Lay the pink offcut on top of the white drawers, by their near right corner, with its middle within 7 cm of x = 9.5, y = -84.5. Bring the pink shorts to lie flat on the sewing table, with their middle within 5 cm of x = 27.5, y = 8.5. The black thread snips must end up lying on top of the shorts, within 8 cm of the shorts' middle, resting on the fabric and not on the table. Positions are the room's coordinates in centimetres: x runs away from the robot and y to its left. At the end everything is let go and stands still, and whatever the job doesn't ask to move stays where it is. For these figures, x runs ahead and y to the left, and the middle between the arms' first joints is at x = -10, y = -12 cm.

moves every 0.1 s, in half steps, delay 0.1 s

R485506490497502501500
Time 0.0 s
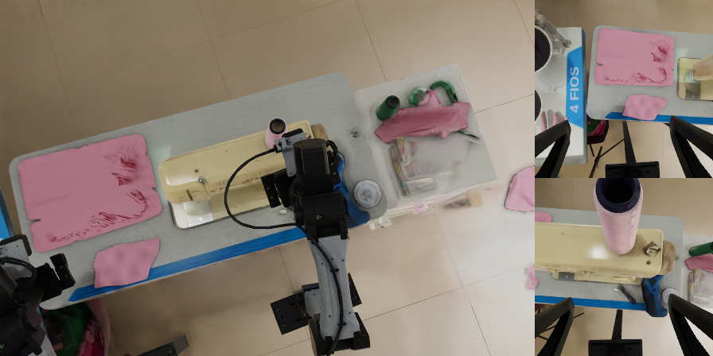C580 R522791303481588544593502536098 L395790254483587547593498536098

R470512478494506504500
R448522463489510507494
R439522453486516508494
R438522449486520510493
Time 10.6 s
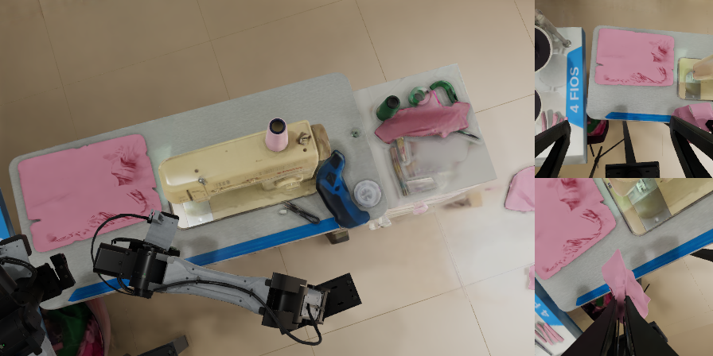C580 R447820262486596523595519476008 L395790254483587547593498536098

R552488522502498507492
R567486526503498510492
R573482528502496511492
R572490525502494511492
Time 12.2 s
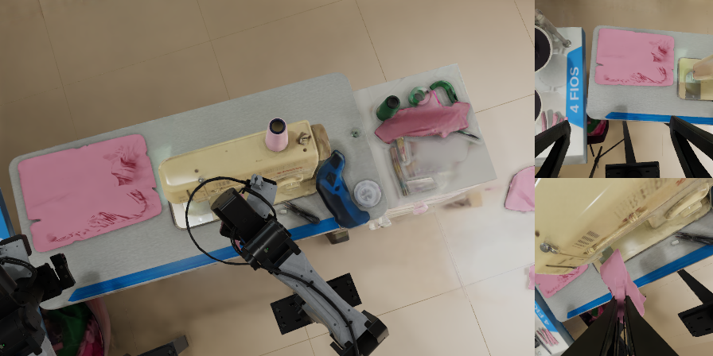C580 R496809281477592531592531475008 L395790254483587547593498536098

R580512513498492482492
R581512512499492480492
R581512512499492480492
R580510513500492483492
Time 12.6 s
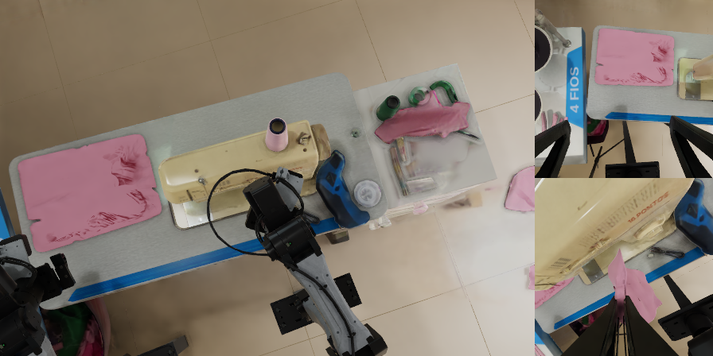C580 R510808285485593533593525473008 L395790254483587547593498536098

R580508515500492483492
R579508517500492483492
R576508518500490483492
R575506522502490484492
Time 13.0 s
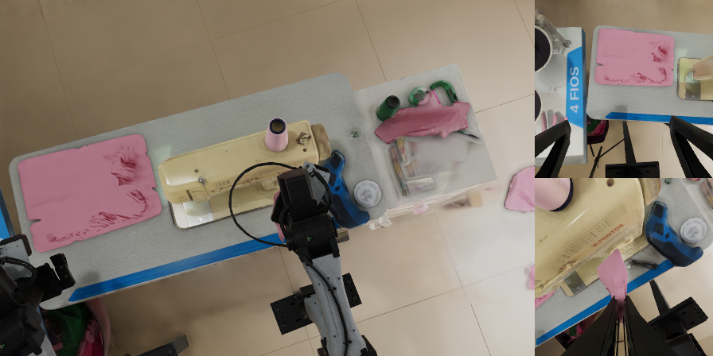C580 R525808288494594535594517471008 L395790254483587547593498536098

R576504525502492484492
R573504528503492486492
R575506535503492486492
R574506543505492487492
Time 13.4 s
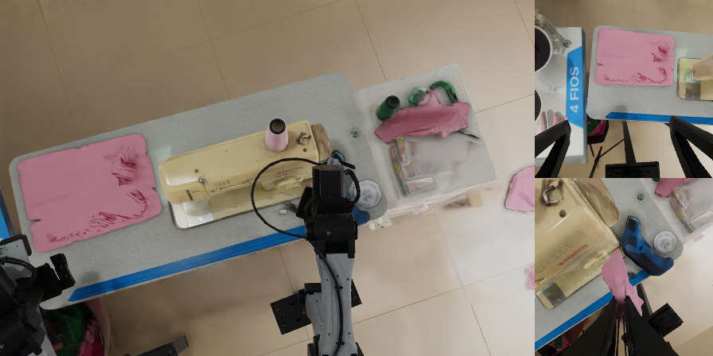C580 R541808290504594535594508468008 L395790254483587547593498536098

R573506549507494488492
R574508554508494490492
R575508556508496490492
R572510557507496492492
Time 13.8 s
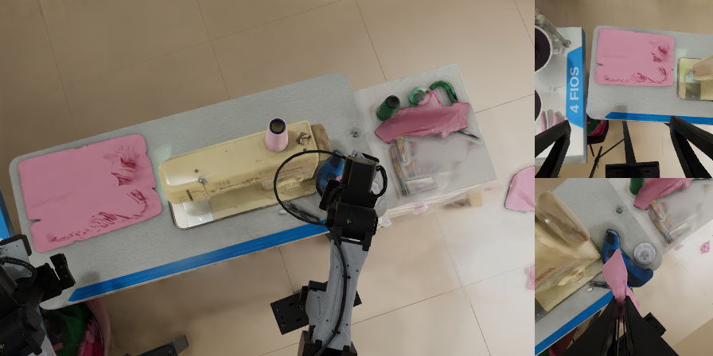C580 R555810294510593534594502465008 L395790254483587547593498536098

R574512560509498493492
R575516563509498493492
R575516563509500493492
R574518564508500495492
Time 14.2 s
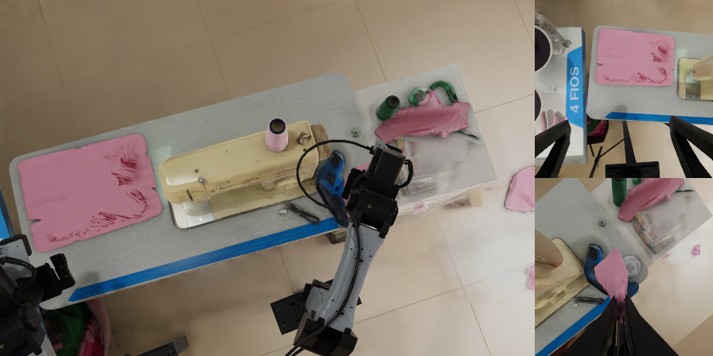C580 R565812299514593534593499463008 L395790254483587547593498536098

R574520564508502495492
R573524566508504497492
R573526566508504497492
R573528568508506497492
